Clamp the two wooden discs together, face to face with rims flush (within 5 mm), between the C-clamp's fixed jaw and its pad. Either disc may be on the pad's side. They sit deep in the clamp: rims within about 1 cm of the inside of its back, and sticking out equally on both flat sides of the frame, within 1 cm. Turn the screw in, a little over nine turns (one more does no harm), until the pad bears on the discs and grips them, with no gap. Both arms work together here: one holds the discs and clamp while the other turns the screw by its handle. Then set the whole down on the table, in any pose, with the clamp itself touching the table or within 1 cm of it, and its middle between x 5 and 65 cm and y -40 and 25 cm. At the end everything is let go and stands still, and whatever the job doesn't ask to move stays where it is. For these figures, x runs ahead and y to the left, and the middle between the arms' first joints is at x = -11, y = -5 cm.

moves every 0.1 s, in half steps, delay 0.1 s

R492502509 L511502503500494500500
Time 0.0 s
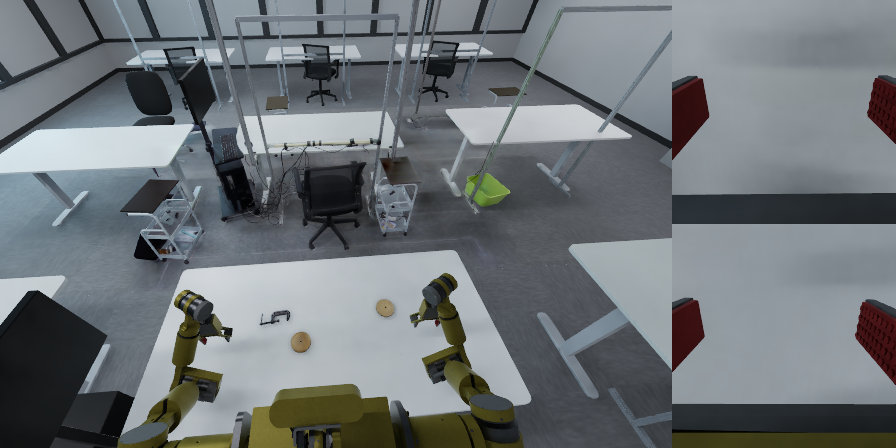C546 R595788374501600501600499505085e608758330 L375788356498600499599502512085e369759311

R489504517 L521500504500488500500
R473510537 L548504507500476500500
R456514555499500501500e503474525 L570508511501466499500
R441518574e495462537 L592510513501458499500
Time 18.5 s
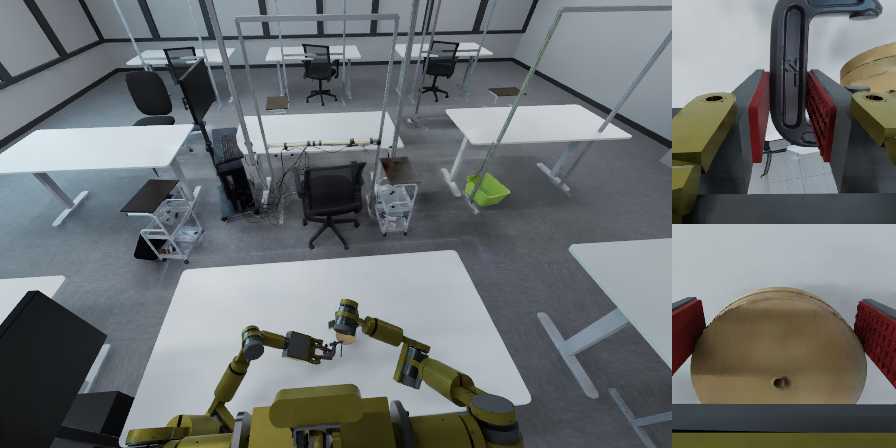C546 R509803378498598519600500509082e572751336 L494795345579561505507484599021e395779285

L553506465502486458490e473524378
L563508463506504450490e454510421
L553514479506508453490
L549512492506506456490
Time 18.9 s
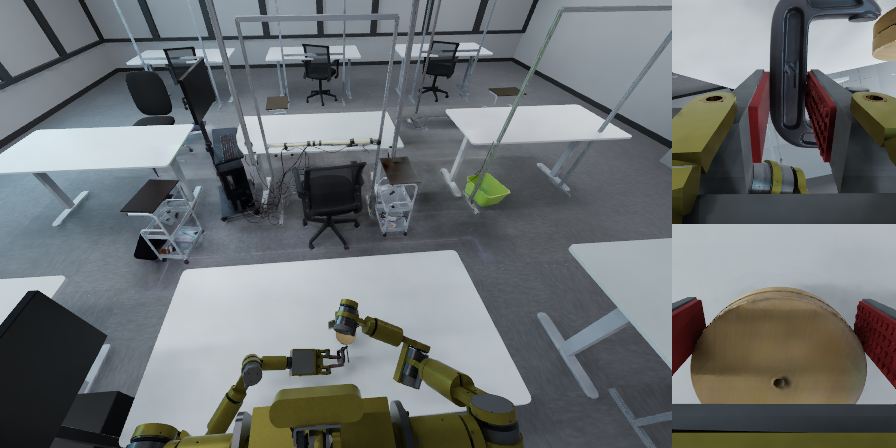C546 R509803378498598519600500509082e572751336 L506794339594532512494480598021e392785262

R500502486 L535512503503504467490
R502506472 L526516502501504479490
R503506467e497526477 L514522502501502490490
R502506469e495526476 L504526501
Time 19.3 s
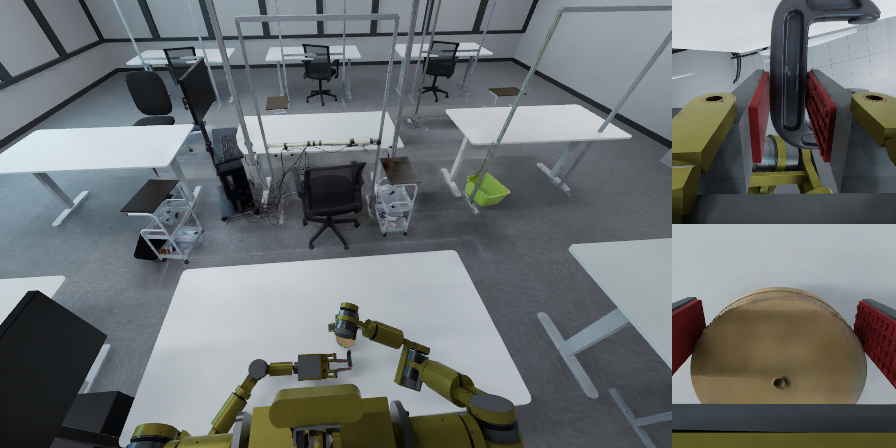C546 R509803375499598519600500509082e572753335 L513798338599511509493478597021e392785262

R499506480 L500516500e486500506
R498502493 Le485500507
hold
hold
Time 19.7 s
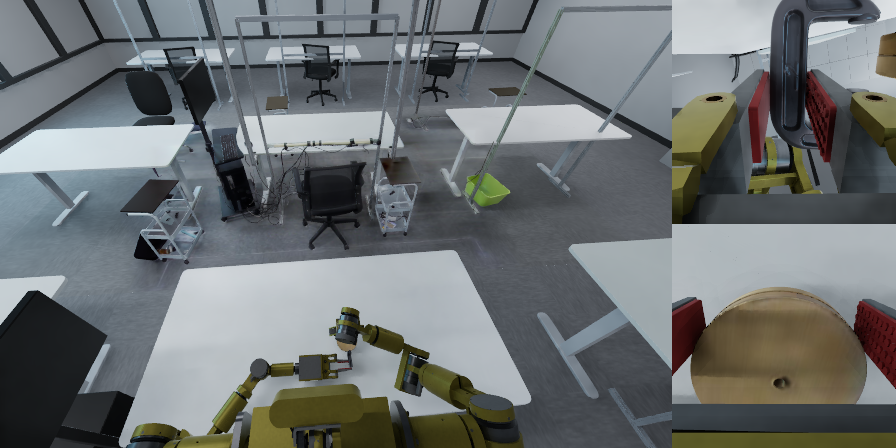C546 R510804371498598519600500509082e572756332 L513801339599511510493479597021e391785263

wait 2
R504504487
R508510474
R506512467
R503512467
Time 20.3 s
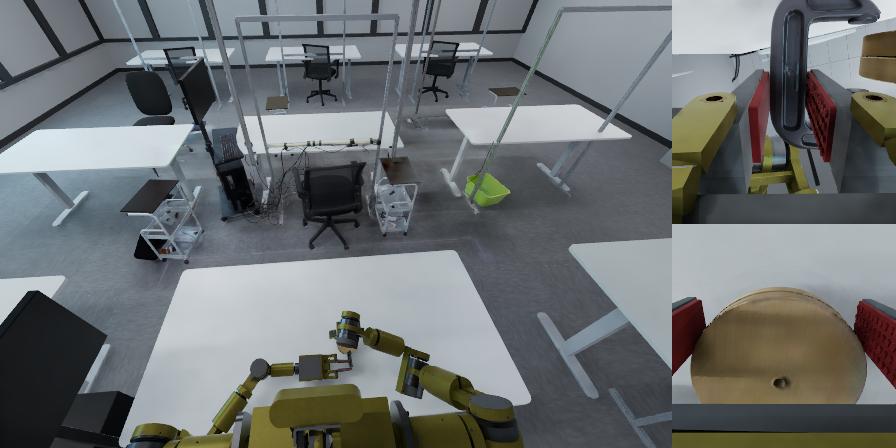C546 R510805368498598519600500509082e572758330 L513801339599510510493479597021e391785263

R501508482
R500504494e497510489
Re497508492
hold
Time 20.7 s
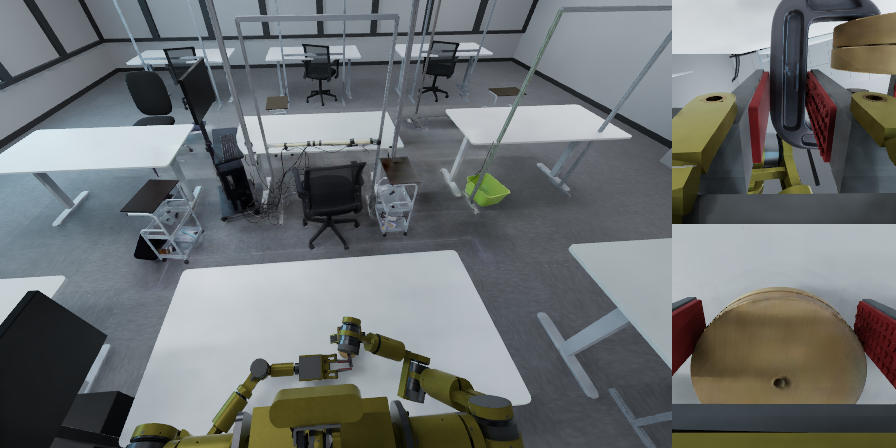C546 R511807365499598519600500509082e573760328 L513801339599510510493479597021e391785263

hold
hold
R503502497
R506502494
R504502490
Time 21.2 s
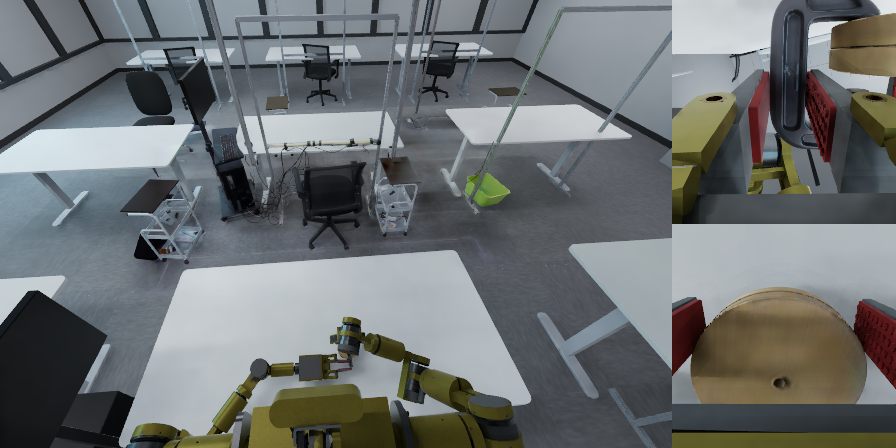C546 R511807364498598519600500509082e572761328 L513801339599510510493479597021e391785263

R501504490
R501502493
R501502493e494512483
R500502494e493512485
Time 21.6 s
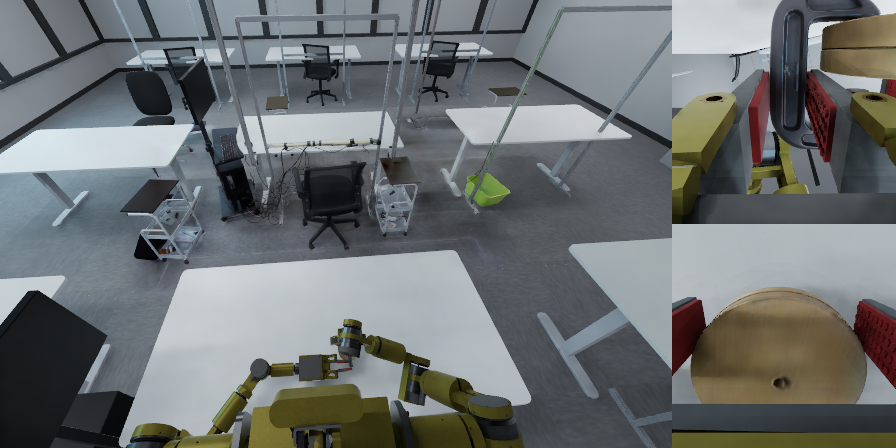C546 R512807363499598519600500509082e573762327 L513801338599510509493479598021e391785263

R498502496
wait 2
R501500499
R500500497
R500502497
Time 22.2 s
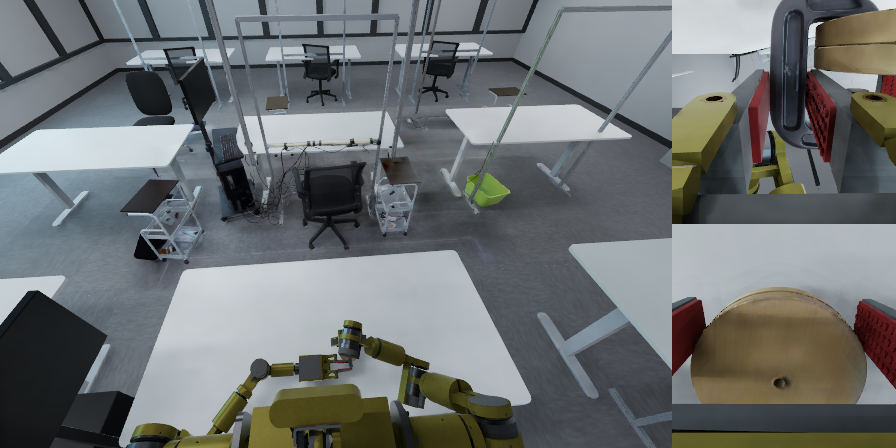C546 R512807362499598519600500509082e572763325 L513801338599511509493479598021e391785263

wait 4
R500500500500500500514
hold
hold
hold
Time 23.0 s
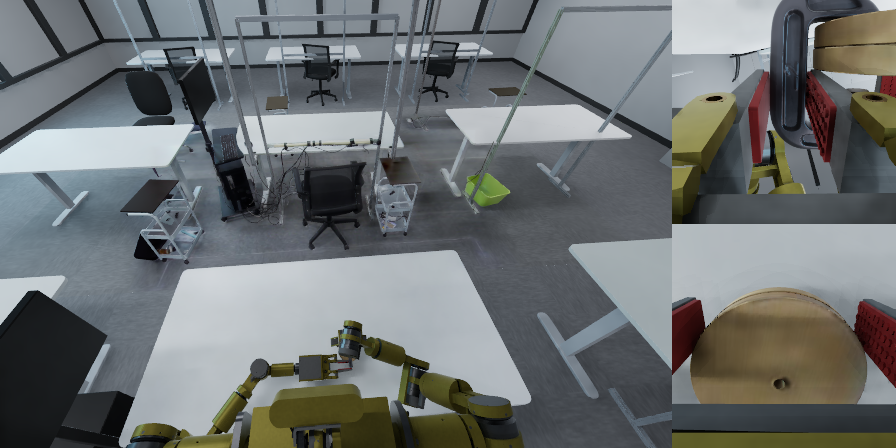C546 R512807362498598520600500509083e572763325 L513801338599511509493479598021e391785263

hold
R500504500
R501508501
R500506508
R499504513
R499490510
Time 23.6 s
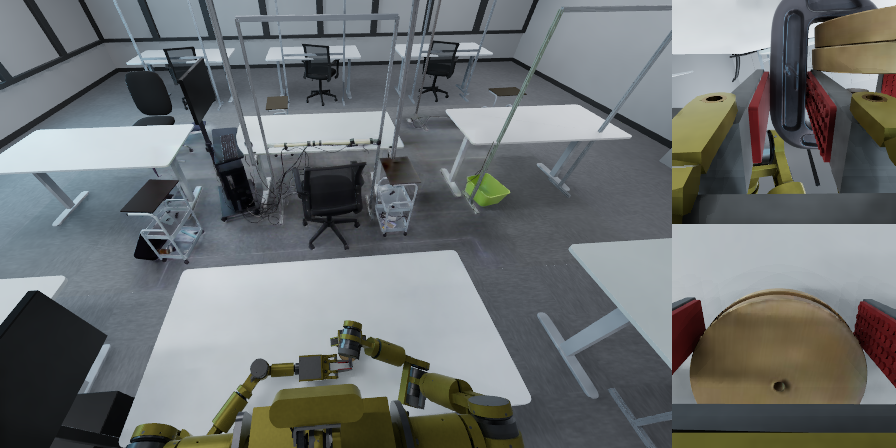C546 R511808363498598519600500509083e572763325 L513801338599511509493479598021e391785263

R500476506
R500448494e476488505
R500426486e468480508
R495420473490500502500
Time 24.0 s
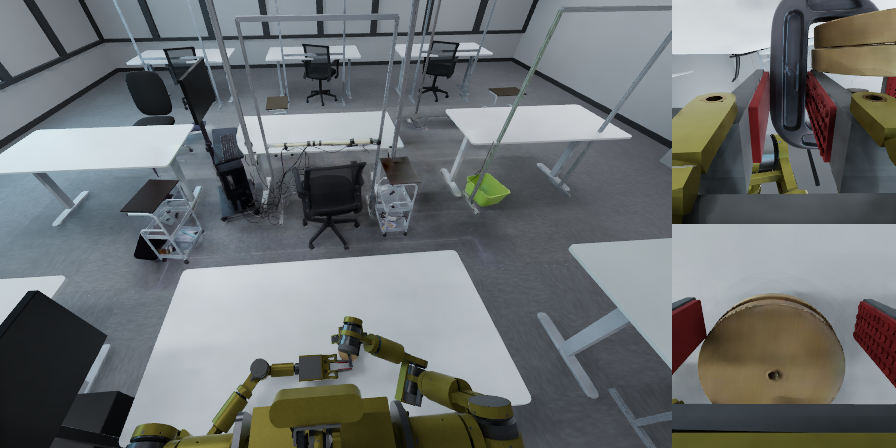C546 R513801363499598519600499508083e569760326 L513801338599511509493479598021e391785263

R498420465483500500500
R496424460480500501460
R498430459479500499460e471448530
R498450470484500499460e494454536
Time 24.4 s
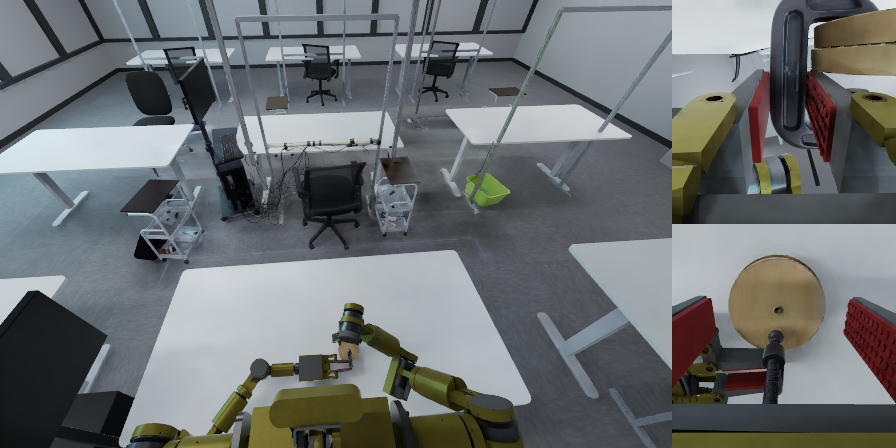C546 R512785355499600507600500508065e560753329 L513801338599511509493479598021e391785263

R500466486492498500460
R498486493496500502465
R499496499500500500478e504494507
Re507496507
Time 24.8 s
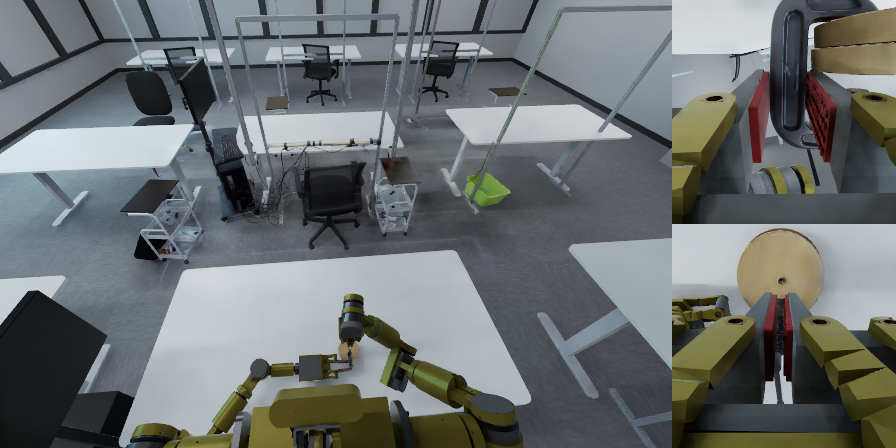C546 R512779351499600500600501509002e559747333 L513801338599511509493479598021e391785263

hold
hold
hold
R527502489
R555504480
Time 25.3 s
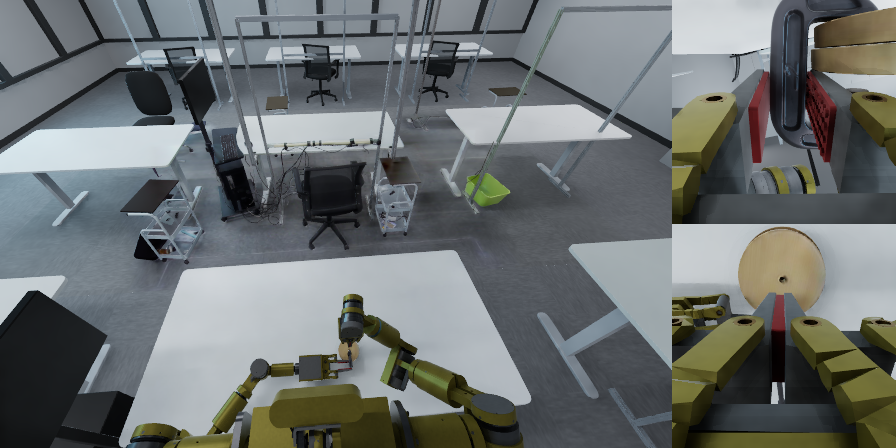C546 R513779351500600501600500509000e560748333 L513801338599511509493479598021e391785263

R546510461e540526499
R527514443e532522498
R500514442
R474512443
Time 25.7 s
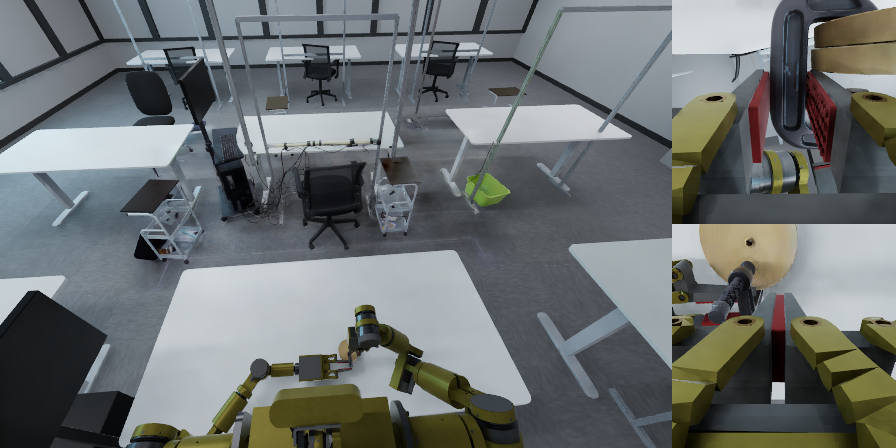C546 R521781342500600501600500508000e565752332 L513801338599511509493479598021e391785263

R451508462
R437504482e486466523
R439496511e500446544
R450490538
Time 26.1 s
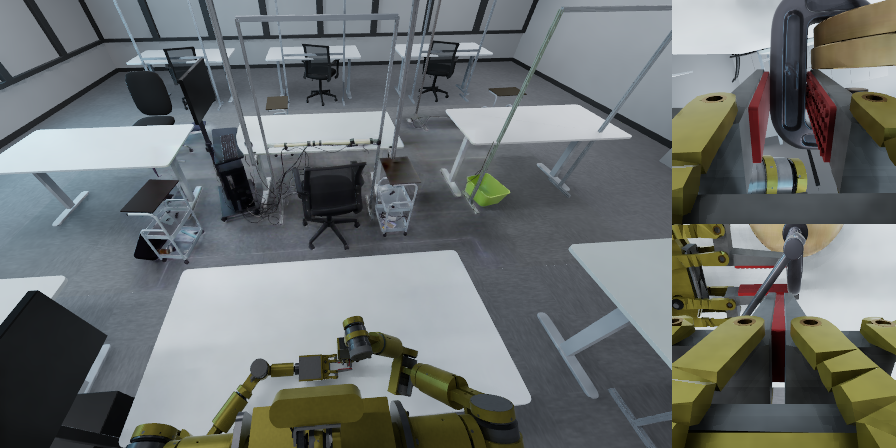C546 R510783335499600500600501509000e561750332 L513801338599511509493479598021e391785263

R475488556
R496486565e522454540
R526488557e545464540
R551490551
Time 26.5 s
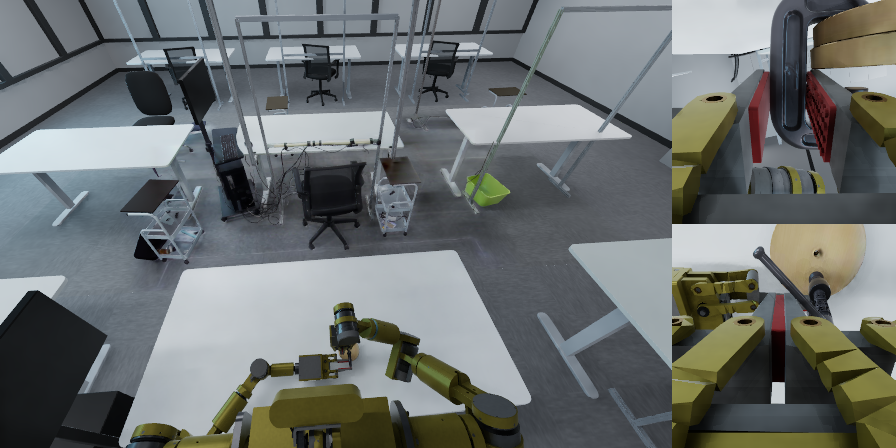C546 R504781345499600500600501509000e562741339 L513801339599511510492479597021e391785263

R561498520
R565504496
R553510468
R538512448e534522496
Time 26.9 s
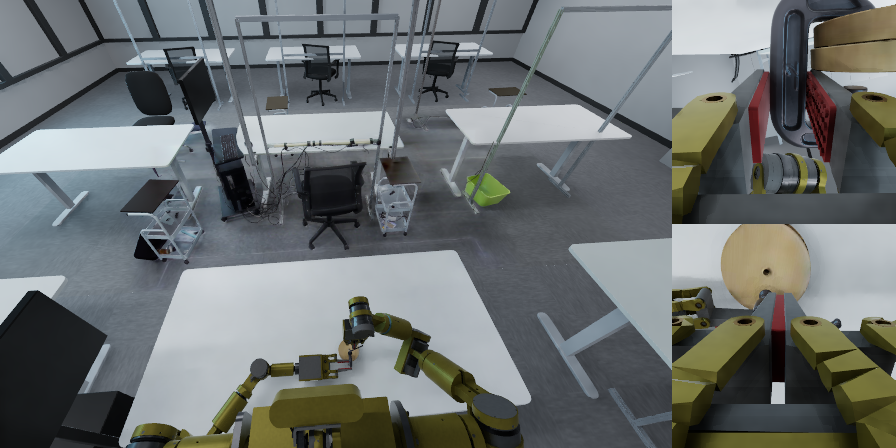C546 R518780349500600501600500509000e572742342 L513801339599511510493479597021e391785263

R507514440e513512495
R486514442
R458508454
R440504470
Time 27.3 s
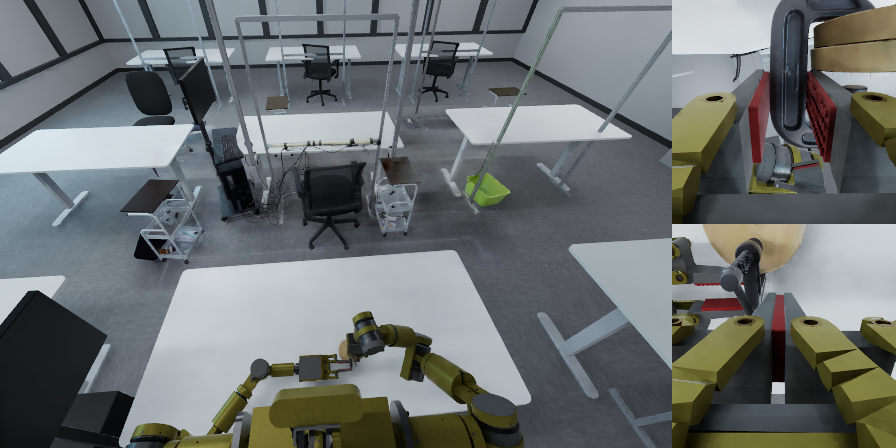C546 R518783338500600500600500508000e572745340 L514801338599511509493479597021e391785263

R439498503
R441494527
R464490549
R486486561
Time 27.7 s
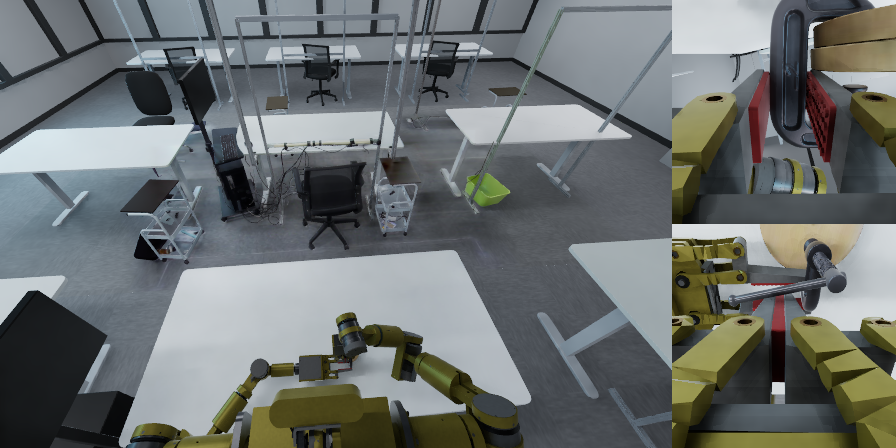C546 R506783339500600500600500510000e565742340 L514801338599511509493479598021e391785263

R516488559
R538490553
R556496528
R565500507
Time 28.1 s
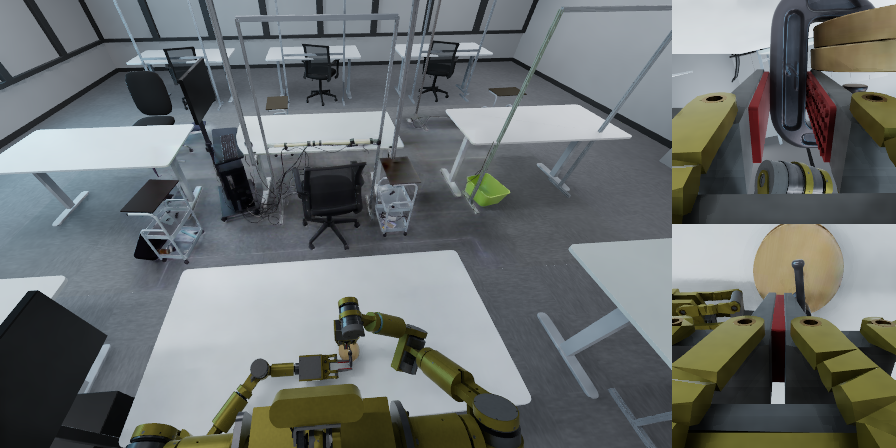C546 R510780350500600501600500509000e569738343 L514801338599511510493479597021e391785263

R557508477
R546512455
R518514440
R493514435
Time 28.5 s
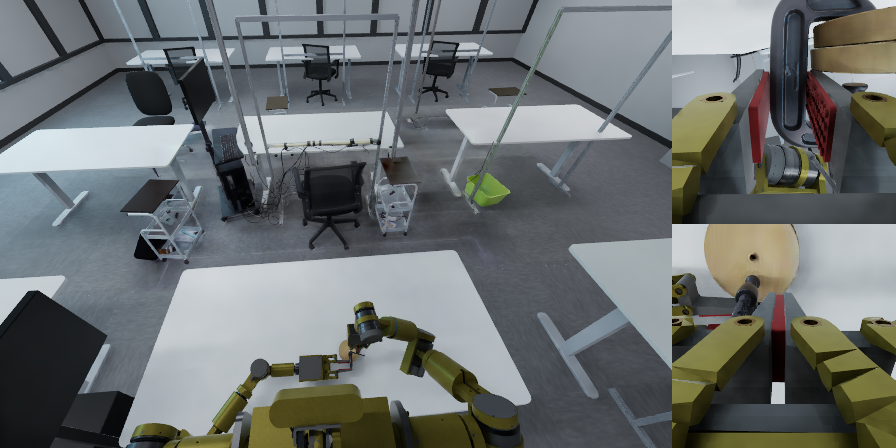C546 R521782345500600501600500508000e575743342 L514801338599511509493478597021e391785263

R463510449
R445508465e460492495
R439500492e462476502
R440494517
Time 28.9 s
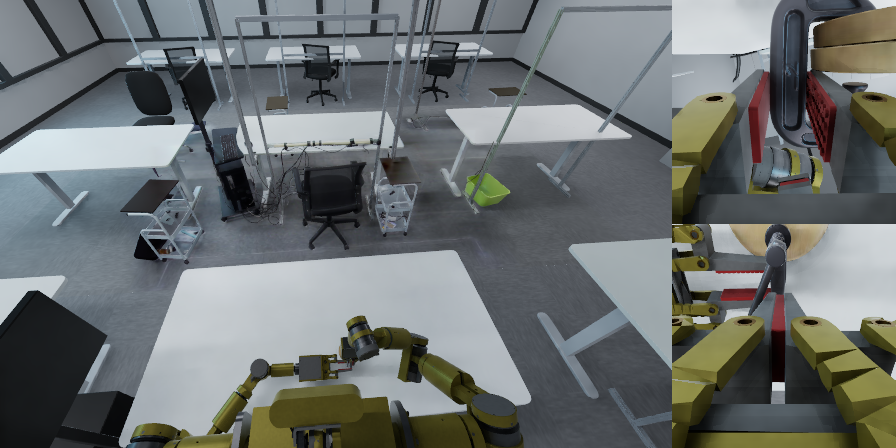C546 R513784336500600500600500509000e569745340 L514801338599511509493479598021e391785263

R457490542
R475488559
R504488562
R528488557
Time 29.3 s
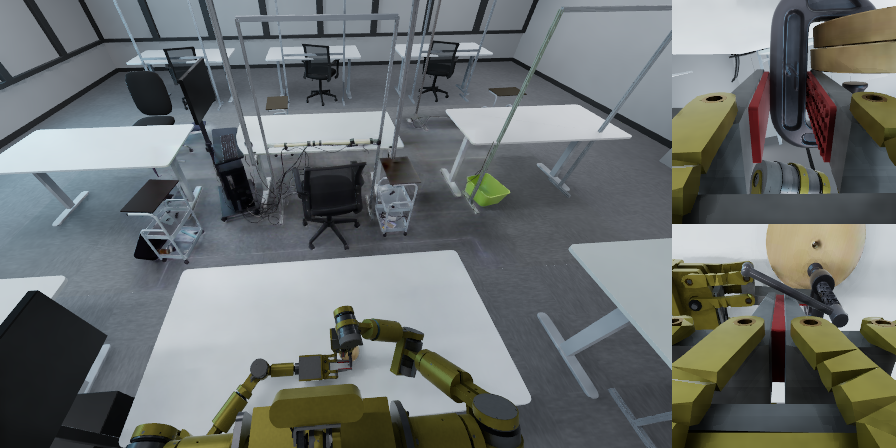C546 R505782344500600500600500510000e566739342 L513801339599511510493479598021e391785263

R552494535
R565498515
R560506486
R554510463
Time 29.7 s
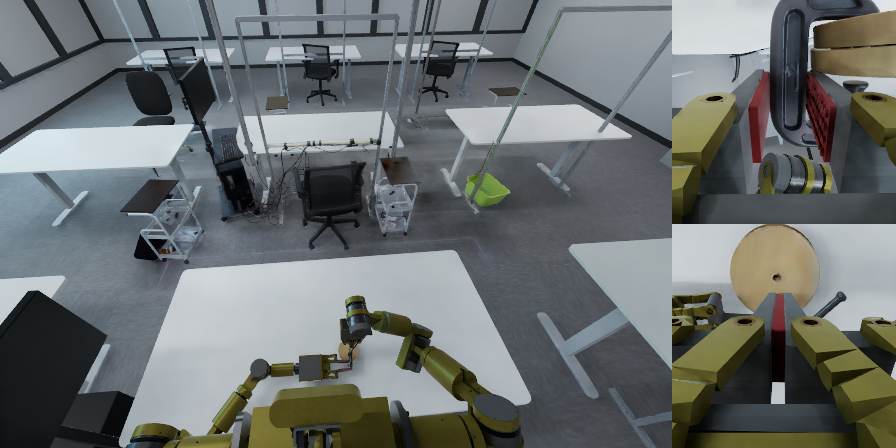C546 R515781350500600501600500509000e573739344 L513801338599511509493479597021e391785263

R527514446
R503514436
R496508460
R498502487
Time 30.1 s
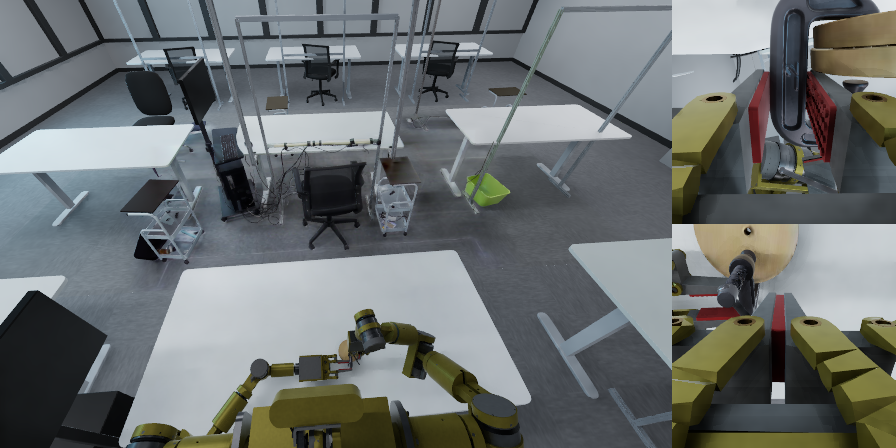C546 R521783340500600501600500508000e576745342 L514801338599511509493479598021e391785263

R500500500
hold
R477504484
R454508467
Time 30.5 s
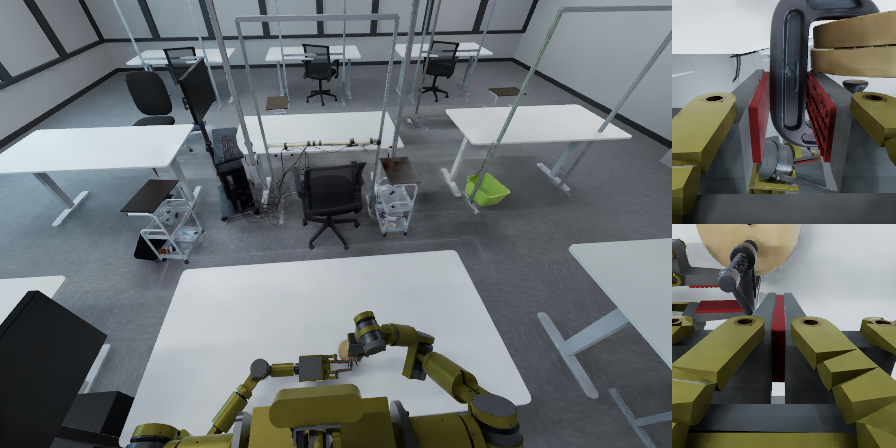C546 R520783339500600501600500509000e575745341 L514801338599511509493479598021e391785263

R439502483
R435496507
R451492534
R466488553
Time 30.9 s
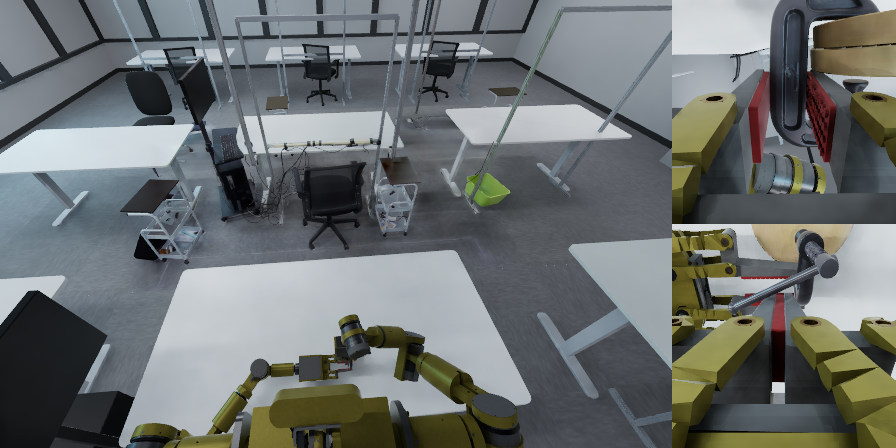C546 R508784337500600500600500509000e567742340 L513801338599511509493479598021e391785263

R496486562
R519486562
R545492543
R561498525
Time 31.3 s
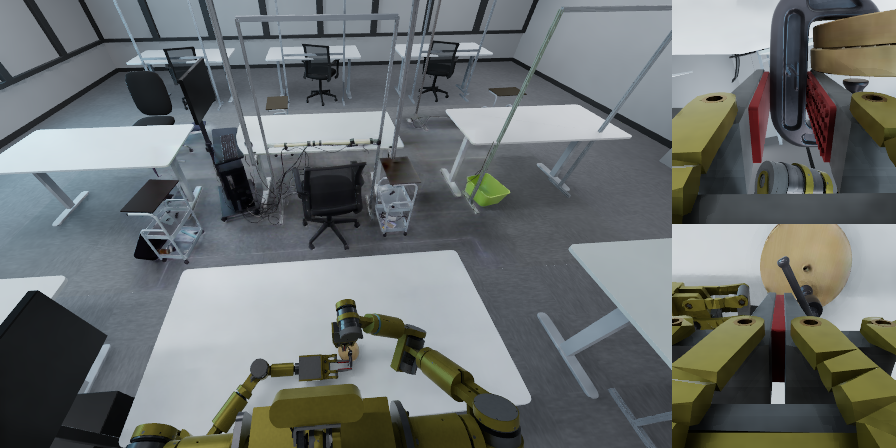C546 R508781349500600501600500509000e568738343 L513801339599511510493479597021e391785263

R562504496
R560508472
R536512451
R514514439
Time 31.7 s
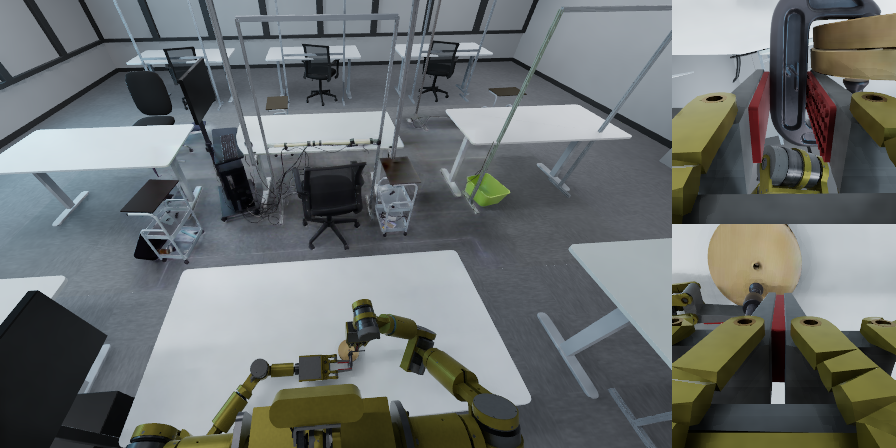C546 R520782347500600501600500508000e576742343 L513801338599511509493478597021e391785263

R482514441
R458512449
R443504473
R435498496
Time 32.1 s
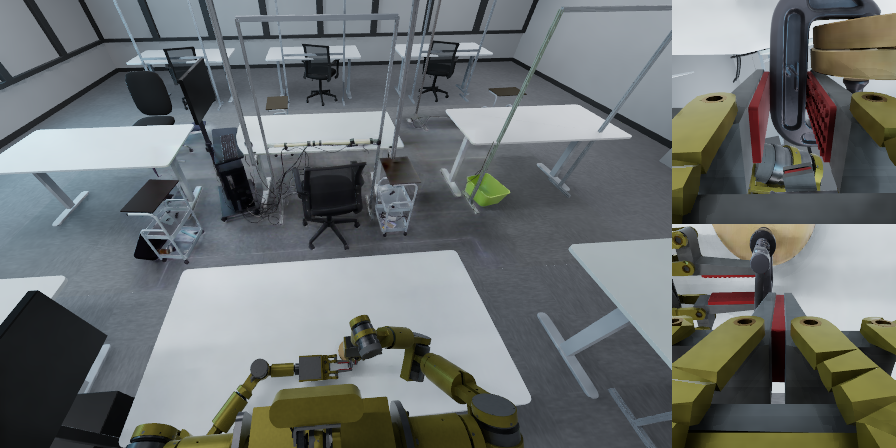C546 R516784336500600500600500509000e572745340 L513801338599511509493479598021e391785263

R444494527
R457490548
R487486560
R509486563
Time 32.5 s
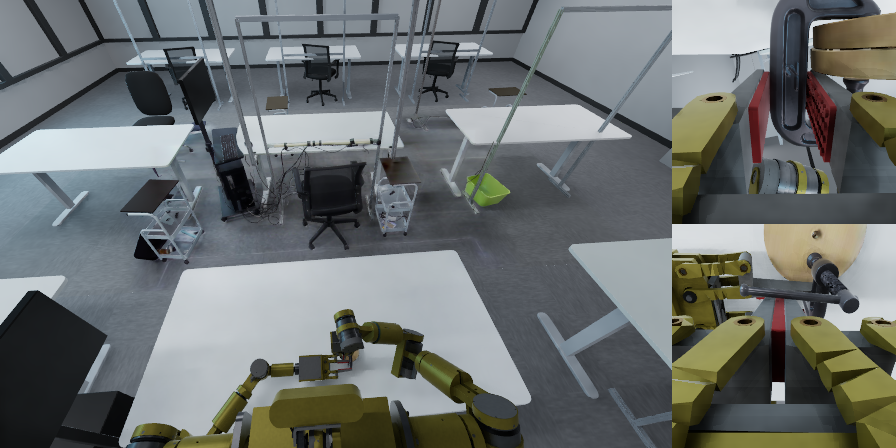C546 R505783342500600500600500510000e566740341 L513801338599511509493479598021e391785263

R537490549
R556494534
R564502505
R562506481
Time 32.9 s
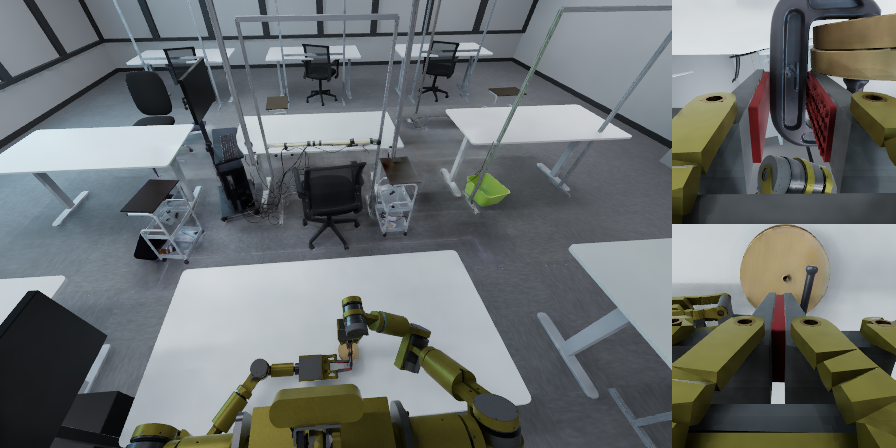C546 R513781351500600501600500509000e572739344 L513801338599511509493479597021e391785263

R541512457
R523514441e504540476
R494514439e481530476
R467512441
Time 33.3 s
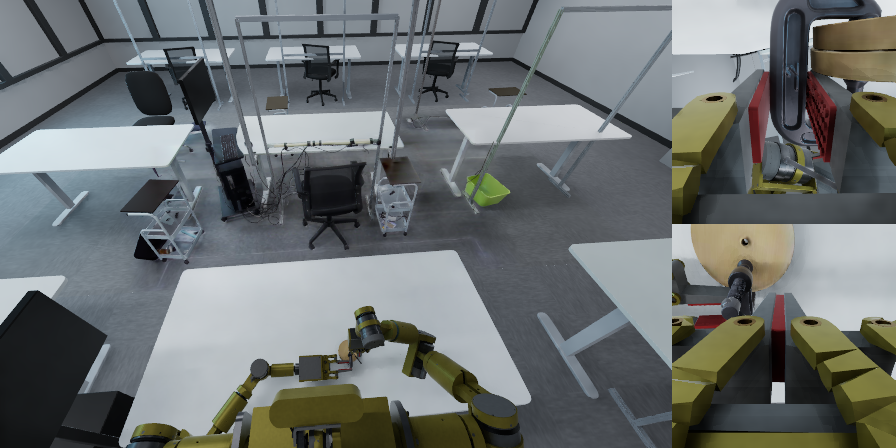C546 R521784342500600501600500508000e576745341 L513801338599511509493479598021e391785263

R447506466
R435502488
R441494518
R450490541
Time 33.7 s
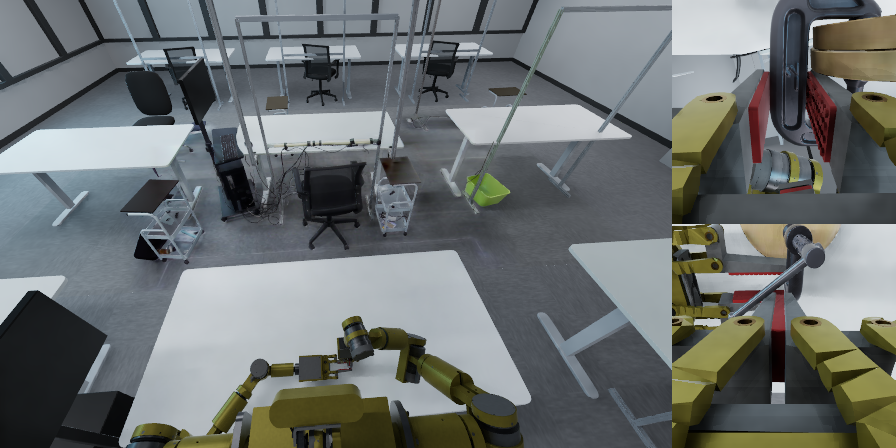C546 R510785336500600500600500509000e568744339 L513801338599511509493479598021e391785263

R477488556
R500486564
R528488554
R551492543
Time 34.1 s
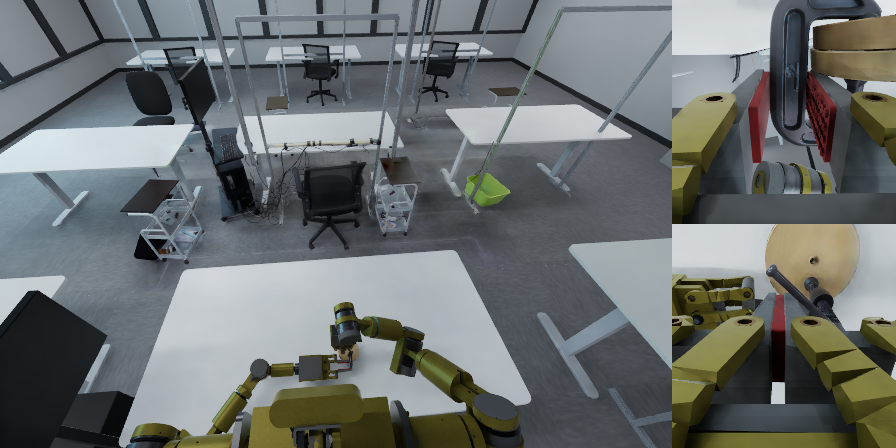C546 R506782347500600500600500509000e567739342 L513801338599511509493479598021e391785263

R561500514
R565504490
R549510463
R533514445
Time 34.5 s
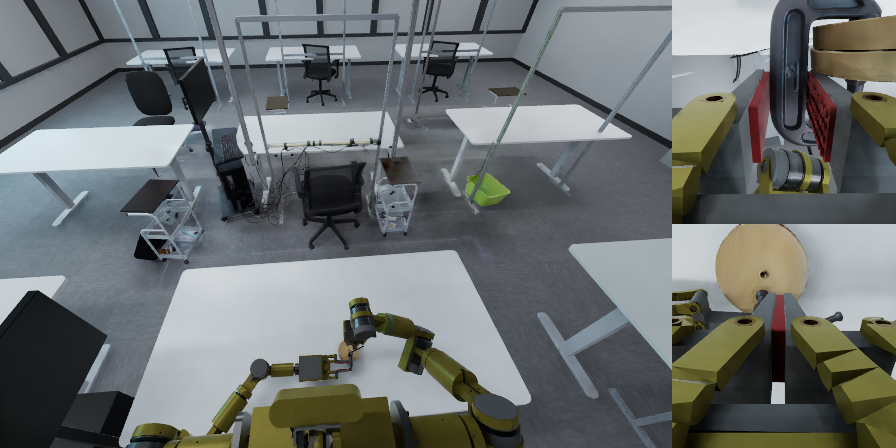C546 R518782349500600501600500509000e575741343 L513801338599511509493478597021e391785263

R503514439
R477514440
R454508459
R439504478
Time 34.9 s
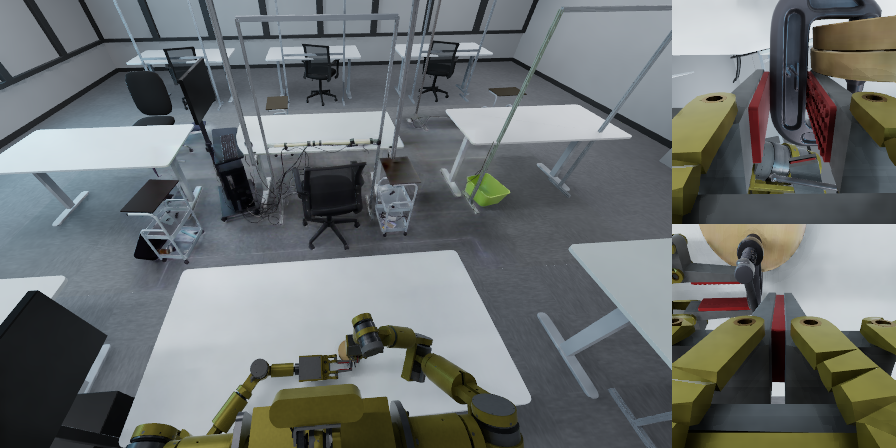C546 R518785337500600500600500509000e573746340 L513801338599511509493479598021e391785263

R438496507
R444492533
R468494525
R492498506
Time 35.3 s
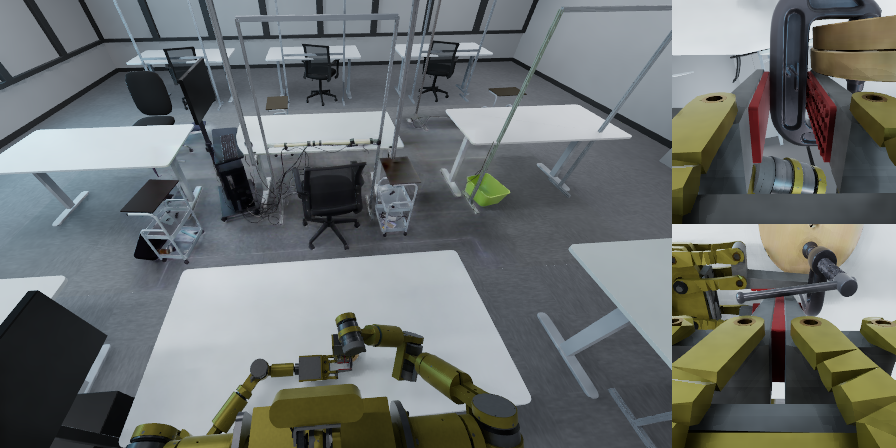C546 R506785339500600500600500509000e565742340 L513801338599511509493479598021e391785263

hold
hold
R498494528
R499488557
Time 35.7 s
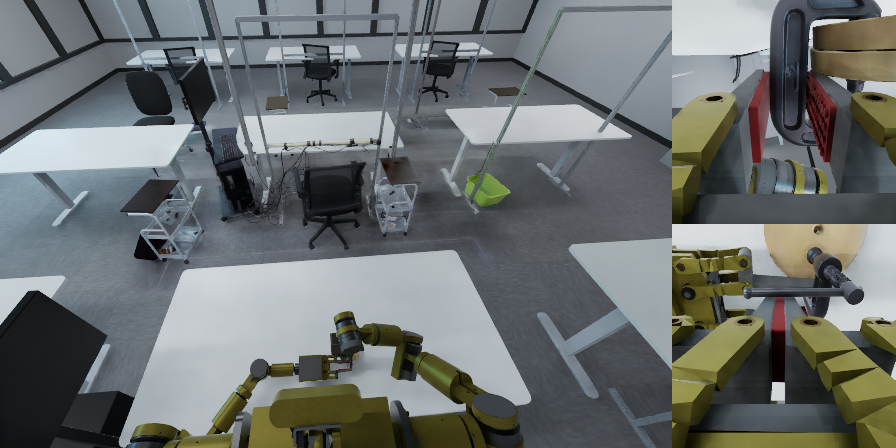C546 R505784340500600500600500509000e565741340 L513801338599511509493479598021e391785263

R521488559
R544492550
R559498525
R566502500
